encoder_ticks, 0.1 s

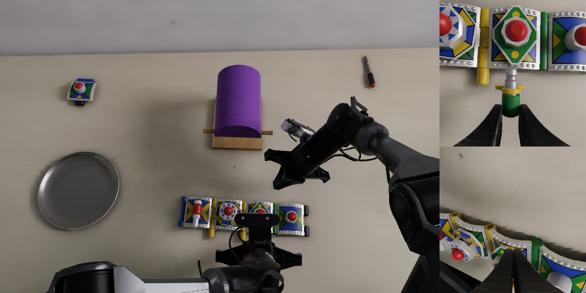R joints 5 116 -69 37 64 -6, 295 -113 70, -25 51 -82, -13 -86 -49, 0. L joints -80 111 -69 27 48 -95, 147 -60 71, 38 -6 -92, -5 -100 4, 14. Camera 10 -1 872, 43 3 -90, 1 -100 -3
2109,3367,1266,2474,2772,1982,0,1138,3316,1261,2360,2594,964,14

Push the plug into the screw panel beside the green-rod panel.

2109,3367,1266,2474,2772,1982,0,1134,3325,1259,2367,2604,965,0
